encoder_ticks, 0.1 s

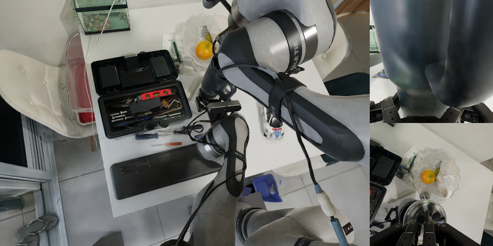R joints 2 -17 -1 -132 -19 134 -12, 546 -345 375, 35 -22 -91, 33 -88 34, 8. L joints 80 -89 -118 -74 36 157 -125, 531 -361 47, 96 -13 -25, -13 -99 -1, 77. Camera 201 -16 872, 24 -23 -94, -30 -94 15
2069,1853,2032,548,1833,3573,1907,8,2961,1036,704,1207,2463,3839,631,77

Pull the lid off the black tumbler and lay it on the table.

2076,1838,2031,539,1851,3566,1894,0,2966,1040,699,1210,2471,3838,626,36
